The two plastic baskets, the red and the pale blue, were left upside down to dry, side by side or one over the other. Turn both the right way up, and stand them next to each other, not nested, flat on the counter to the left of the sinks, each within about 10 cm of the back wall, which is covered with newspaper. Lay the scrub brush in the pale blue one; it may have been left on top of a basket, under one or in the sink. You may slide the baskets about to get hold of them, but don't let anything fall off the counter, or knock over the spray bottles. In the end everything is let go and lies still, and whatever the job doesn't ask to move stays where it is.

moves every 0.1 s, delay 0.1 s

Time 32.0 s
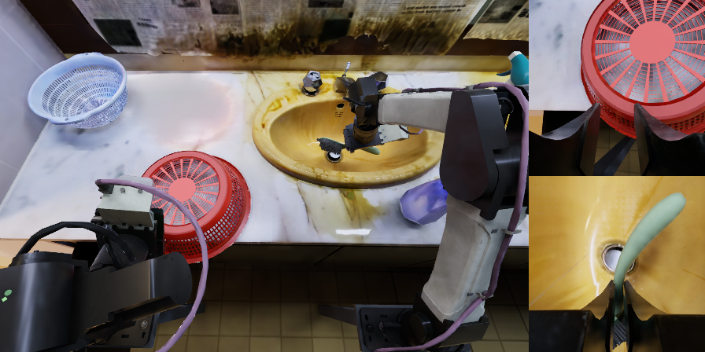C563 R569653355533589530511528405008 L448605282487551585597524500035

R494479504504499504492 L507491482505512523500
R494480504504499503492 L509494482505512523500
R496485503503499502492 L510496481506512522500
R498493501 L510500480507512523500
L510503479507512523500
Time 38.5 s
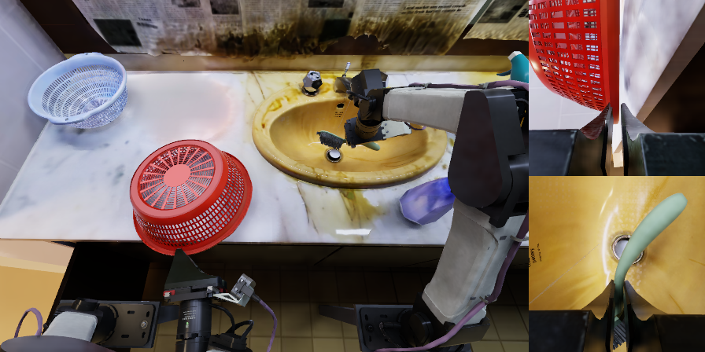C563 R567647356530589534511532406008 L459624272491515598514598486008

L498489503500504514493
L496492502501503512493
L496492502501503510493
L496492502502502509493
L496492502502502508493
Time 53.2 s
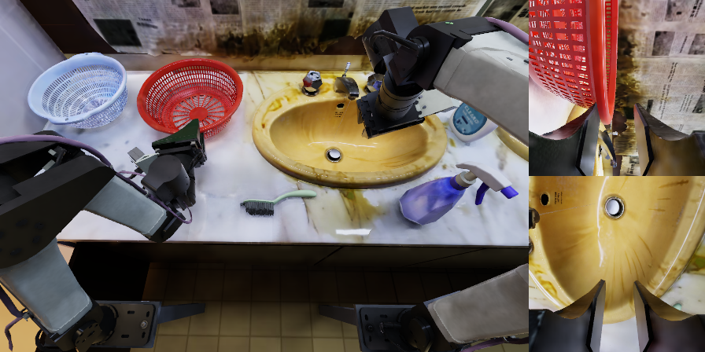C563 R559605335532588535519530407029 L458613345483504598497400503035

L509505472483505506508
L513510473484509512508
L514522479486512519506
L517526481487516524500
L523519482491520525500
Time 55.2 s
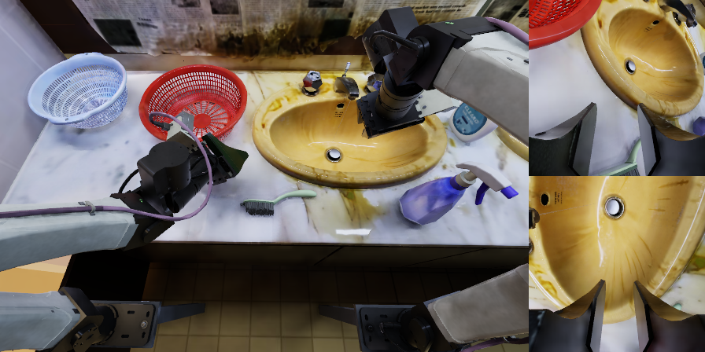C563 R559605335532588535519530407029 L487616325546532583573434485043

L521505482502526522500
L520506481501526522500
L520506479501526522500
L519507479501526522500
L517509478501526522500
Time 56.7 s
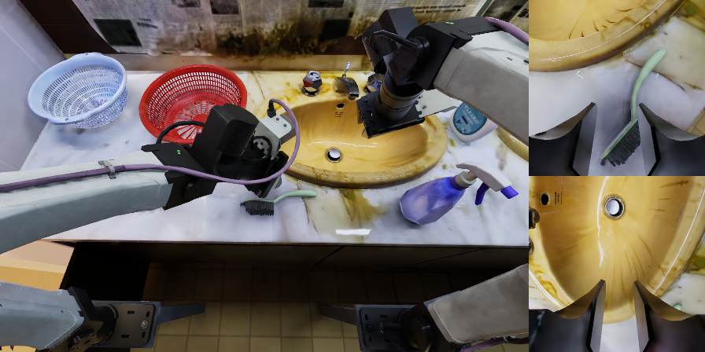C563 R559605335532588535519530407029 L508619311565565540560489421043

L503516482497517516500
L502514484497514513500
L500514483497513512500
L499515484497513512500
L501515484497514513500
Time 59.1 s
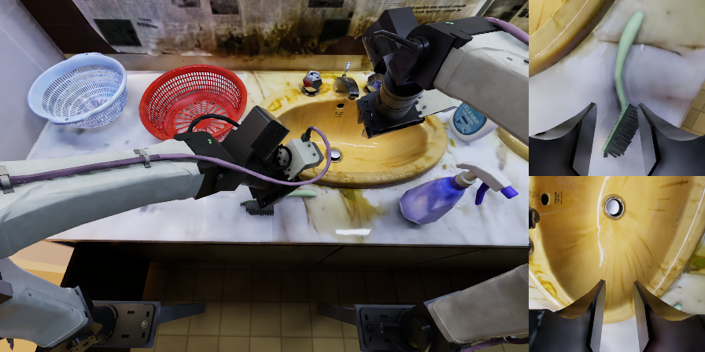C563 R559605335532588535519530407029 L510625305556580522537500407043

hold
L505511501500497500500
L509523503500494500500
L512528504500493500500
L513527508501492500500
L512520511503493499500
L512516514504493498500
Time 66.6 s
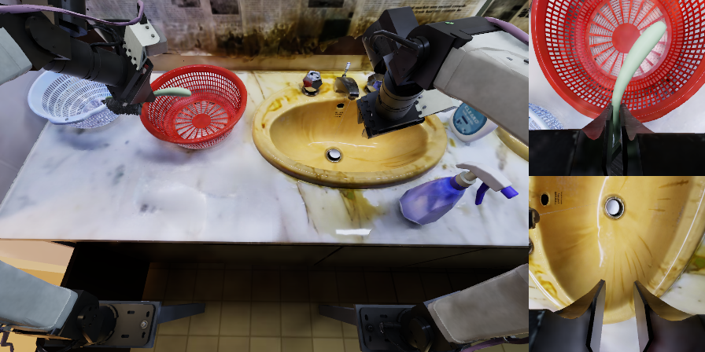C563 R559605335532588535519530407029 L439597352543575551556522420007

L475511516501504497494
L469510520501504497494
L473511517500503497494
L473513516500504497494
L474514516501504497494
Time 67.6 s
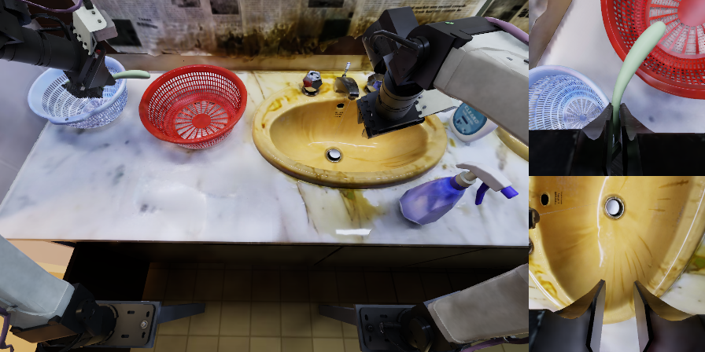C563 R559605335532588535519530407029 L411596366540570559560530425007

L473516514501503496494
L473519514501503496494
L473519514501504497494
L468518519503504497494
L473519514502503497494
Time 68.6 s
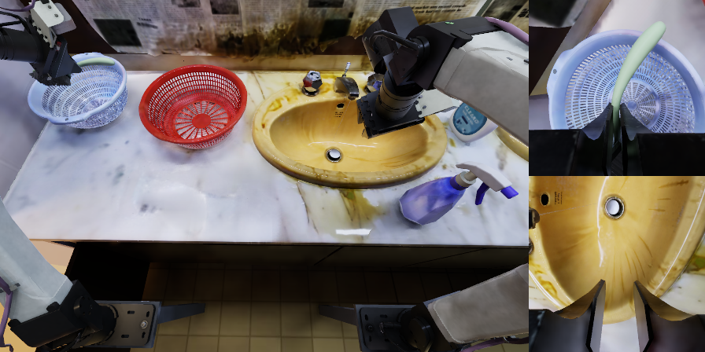C563 R559605335532588535519530407029 L384598380535564568562539432007

L487544506497504495494
L494552506495505495494
L498559503494504494494
L500561501493504494494
L501561501494503494494
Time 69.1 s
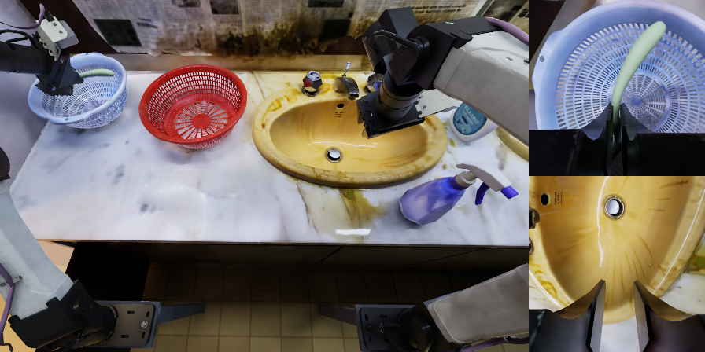C563 R559605335532588535519530407029 L379609381536566566563534430007

L500551502496503495529
L500542501497503496529
L500530501498503496523
L500525501499503497500
L501525501499503496500
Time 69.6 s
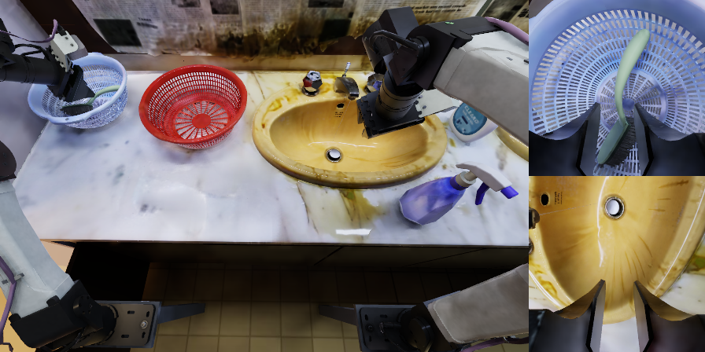C563 R559605335532588535519530407029 L379617381537568563563531429035

L500525501499503496500
L500525501499503496500
L500507501502503497500
L500488501505503498500
L500470501507503499500
L500452502510503500500
L500454501510503500500
L502463499508503499500
L503479497504503498500
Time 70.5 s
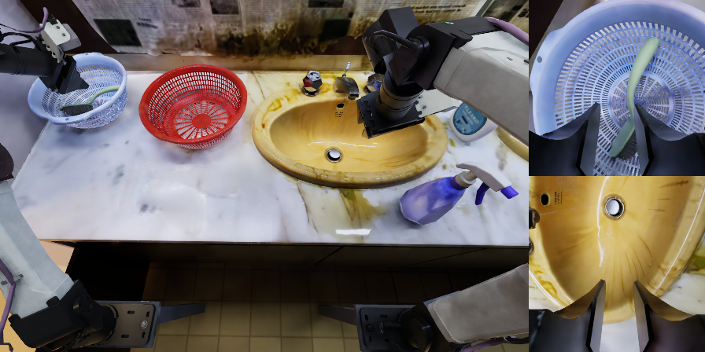C563 R559605335532588535519530407029 L378609383536565567563537431035

L502492497502503497500
L502498497501503497500
L502500497501503497500
L502500497501503497500
L502500497501503497500
L502500497501503497500
L502500497501503497500
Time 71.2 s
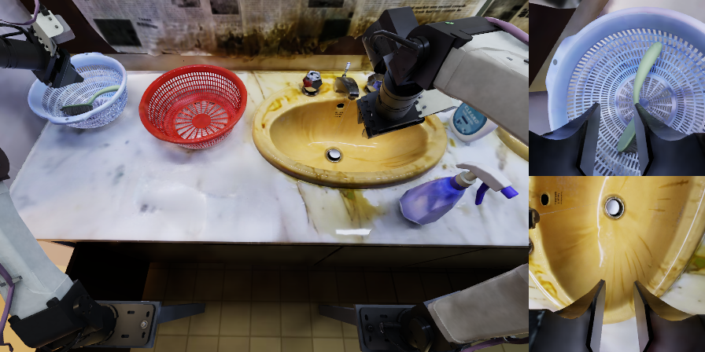C563 R559605335532588535519530407029 L378605383536564568562538432035

L502500497500503497500
L501501497500502498500
L502501498
hold
hold
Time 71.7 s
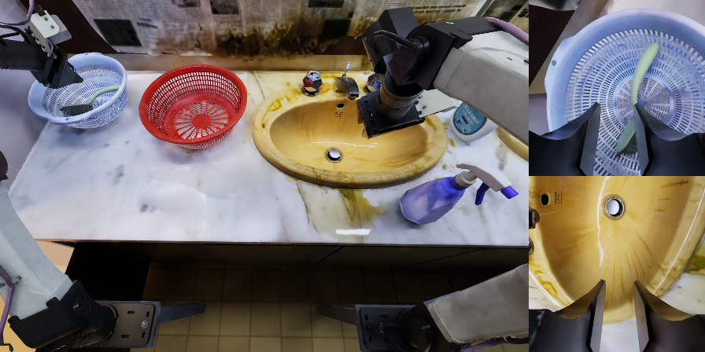C563 R559605335532588535519530407029 L378605382538562568562537431035

hold
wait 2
L514498493496496498526
L527495487492491497526
L529492486491489497517
L533484490492486500500
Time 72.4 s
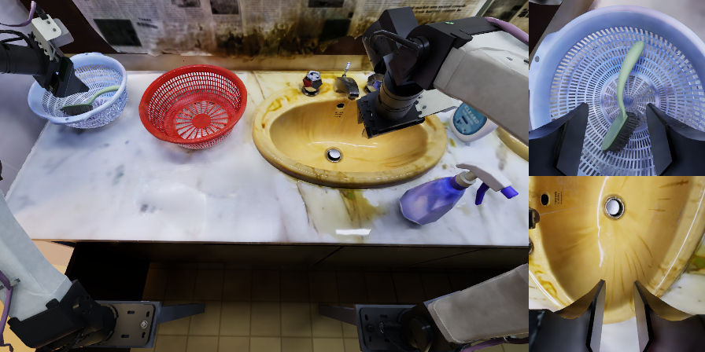C563 R559605335532588535519530407029 L382606378539565565565531430061

L534485490492483500500
L529492487491482500500
L527495487491480500500
L526496487492478500500
L525497486492478500500
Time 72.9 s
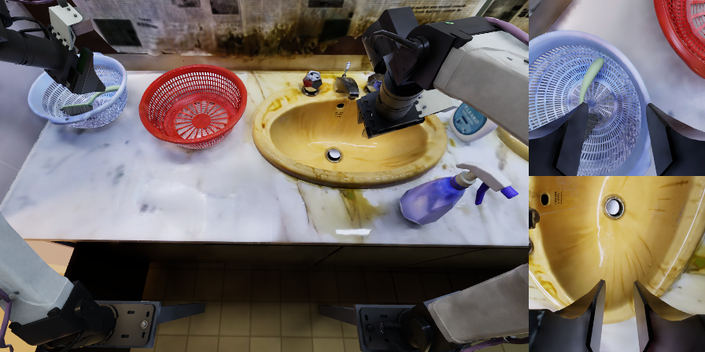C563 R559605335532588535519530407029 L397601372534571562573522435061

L528496486493478501500
L528494486494478501500
L527495485494478501500
L527496484495477501500
L527498482495476501500
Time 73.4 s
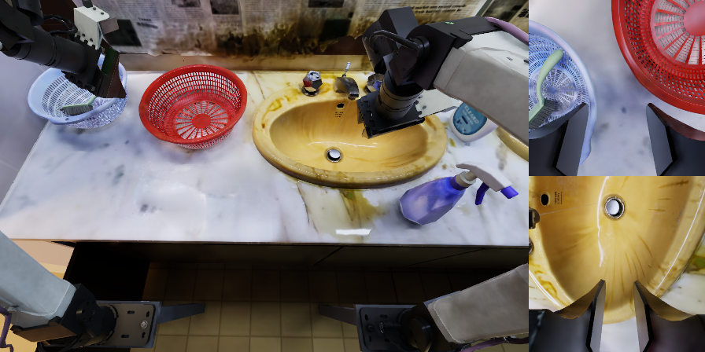C563 R559605335532588535519530407029 L413599362524578557585512448061

L527499481494476501500
L527499481495476501500
L527500479495476501500
L527503475493475501500
L515503483495480502500
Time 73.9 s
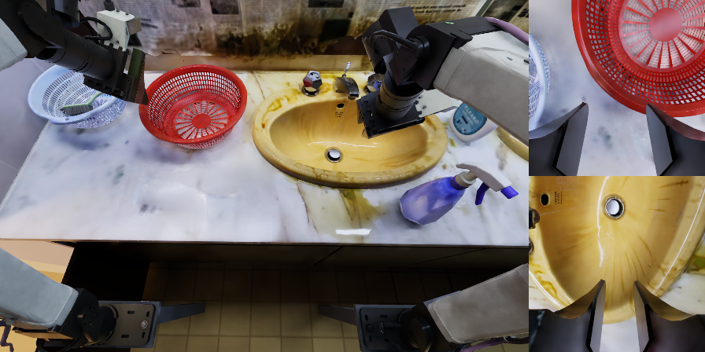C563 R559605335532588535519530407029 L428598354516582555593506464061

L515504481495480502500
L516507477494479502500
L523507472493478502500
L518504480495483502500
L517505479496482502500
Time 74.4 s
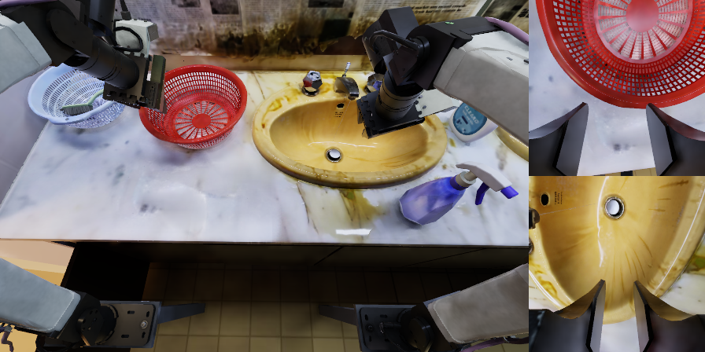C563 R559605335532588535519530407029 L440599346509586551598502479061

L516508477495480502500
L521510473495478503500
L516507480496483503500
L516510480497482503500
L515513479496480503500
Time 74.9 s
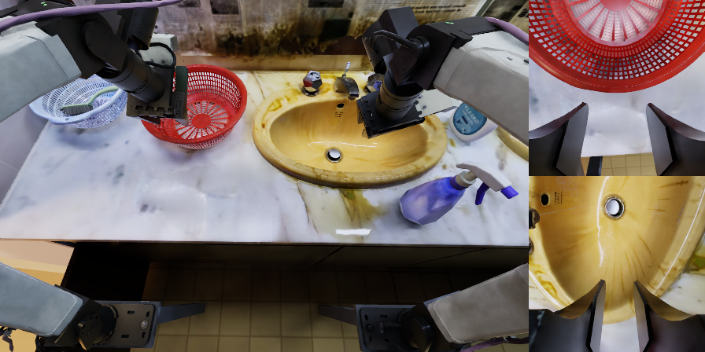C563 R559605335532588535519530407029 L452601338505589546600499492061

L520516476496478503500
L515512481497483504500
L514518485497481504500
L513525488496479504500
L516532487495477505500
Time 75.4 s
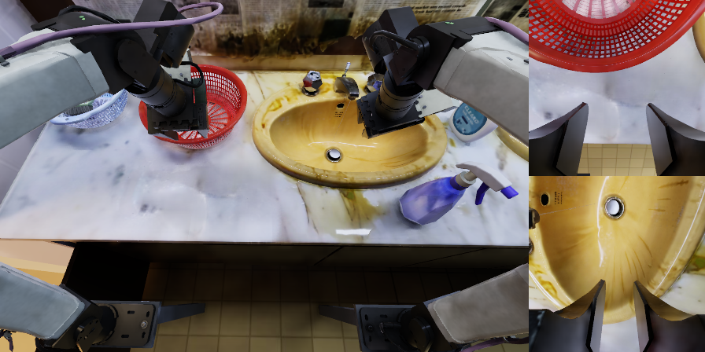C563 R559605335532588535519530407029 L462603330501591542600495508061

L518544491494478506500
L516554496493478507500
L511558501493477507500
L500544512496482507500
L492528521500487507500
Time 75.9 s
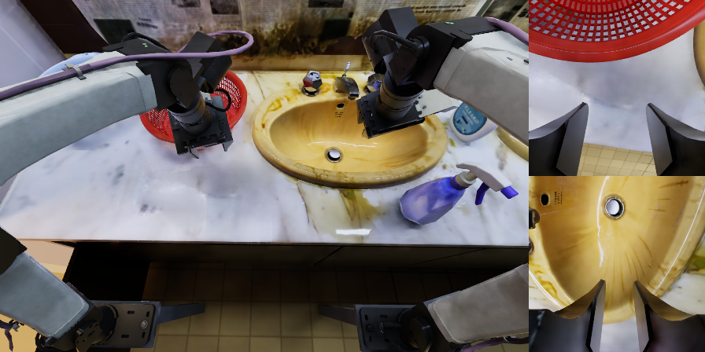C563 R559605335532588535519530407029 L470616327494594533596496528061

L487515530503491506500
L485507536504494506500
L482506539504495506500
L481509536502496507500
L482512532501498508500
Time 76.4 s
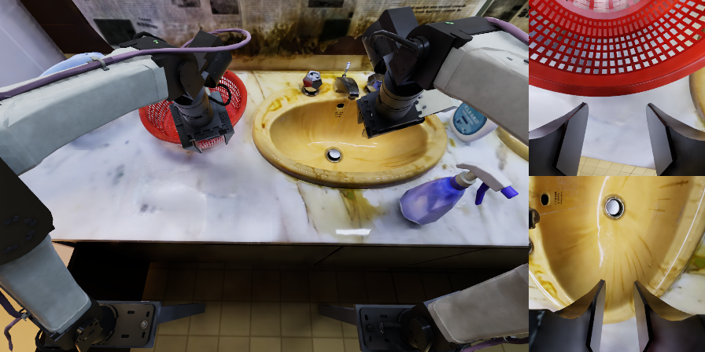C563 R559605335532588535519530407029 L469618335493594533593495535061

L482513530500499508500
L484514520499499508500
L486514512498499508500
L493511495498499507500
L500507483498499507500
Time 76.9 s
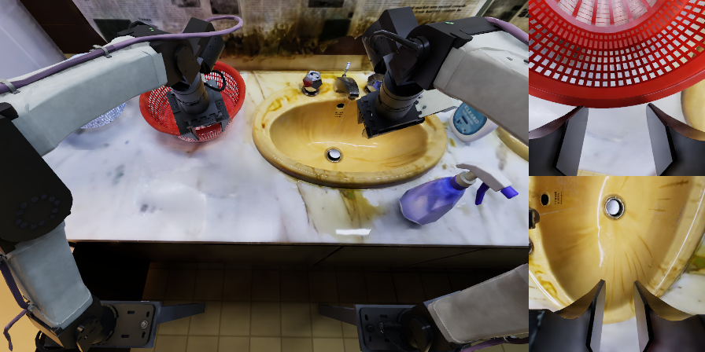C563 R559605335532588535519530407029 L466618344492593535593494536061

L504497473498499507500
L506485466499498507500
L508467465501498506500
L505458465502497506500
L501457465502495507500
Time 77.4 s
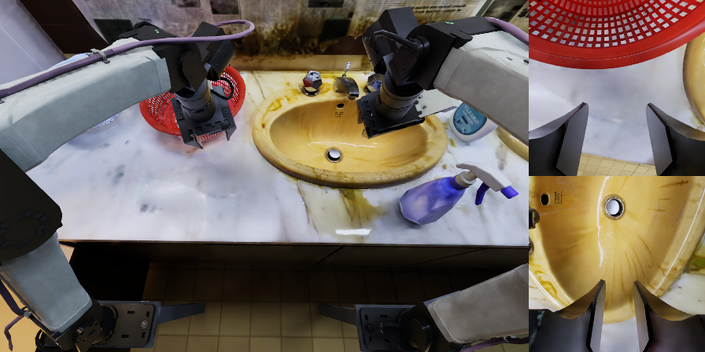C563 R559605335532588535519530407029 L471614334493594533594495533061

L500457467502495507500
L497469478502495507500
L492482488502495507500
L488493496502495508500
L488498500502495508500
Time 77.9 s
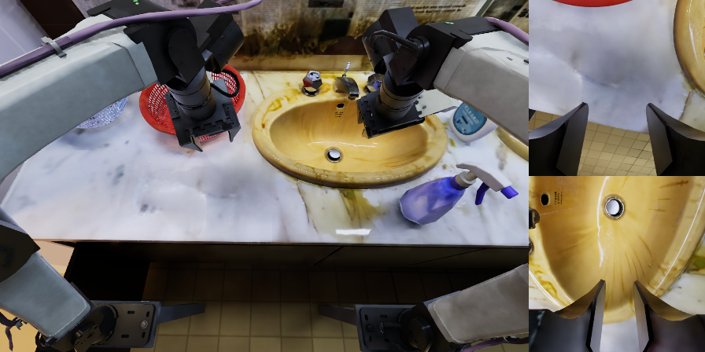C563 R559605335532588535519530407029 L475602324494594532594495533061

L489498502502495508500
L490498503503496507500
L491498504503496507500
L491498504503496507500
L491498505503496507500
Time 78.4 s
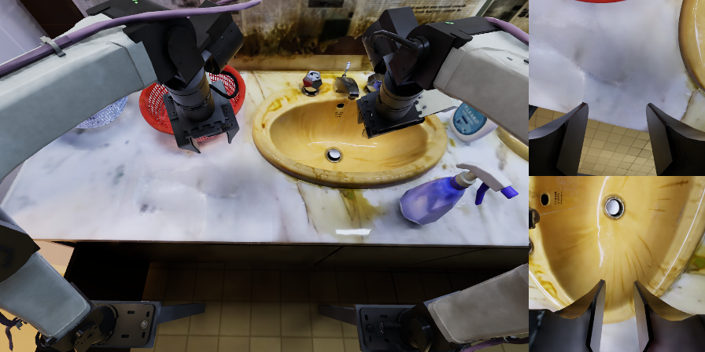C563 R559605335532588535519530407029 L474601323493595531594496534061

L491498505504496507500
L492498505504497507500
L492499505503497507500
L492499505503497507500
L492499505503497507500
L492499505503497507500
L492499505503497507500
L492500505503497507500
L493501504503497506500
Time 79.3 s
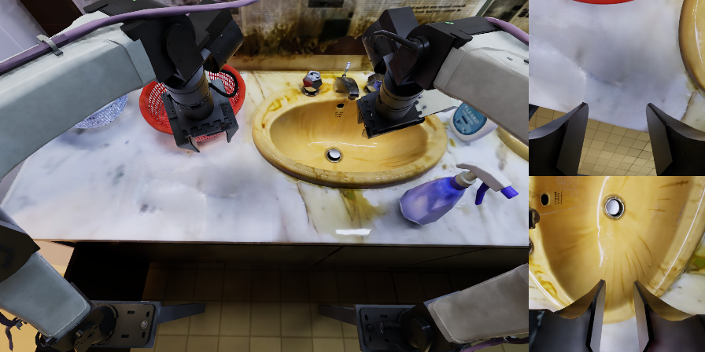C563 R559605335532588535519530407029 L474600323492594532594497535061

L494503502502498505500
L495504501501498505500
L496504501501498504500
L496504501501499504500
L496504501501499504500
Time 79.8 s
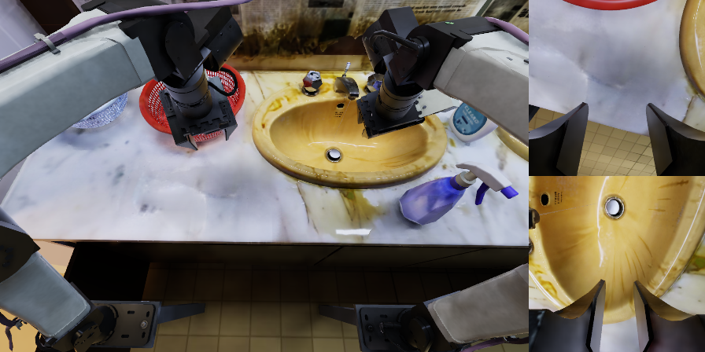C563 R559605335532588535519530407029 L473600324490594533593497536061

L496504501501499504500
L496504501501499504500
L496504501501499504500
L496504501501499504500
L497504500500499504500
L498504500
L499505499
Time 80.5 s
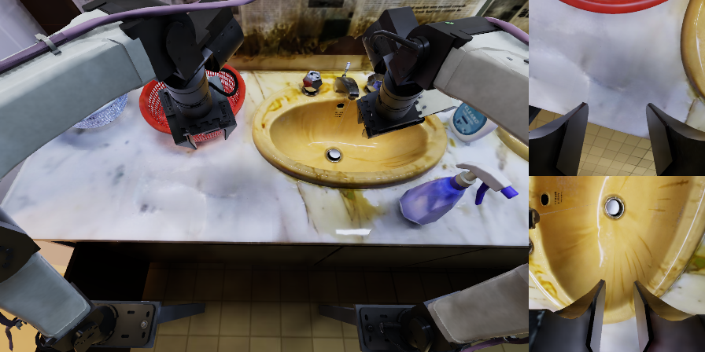C563 R559605335532588535519530407029 L472600324488593535593499537061

L499505500
L499505500
L499505499
L500505499
L500505499
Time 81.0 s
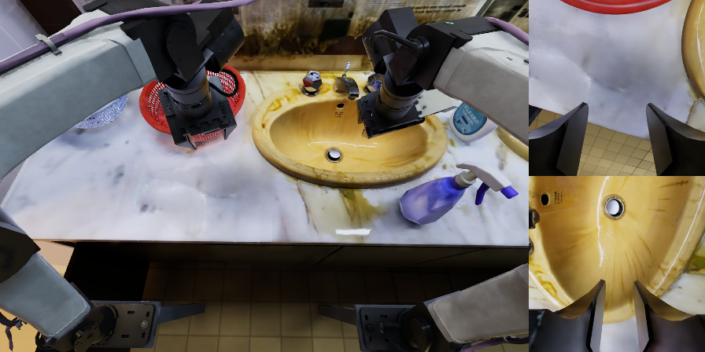C563 R559605335532588535519530407029 L472600324487593535593499537061

done
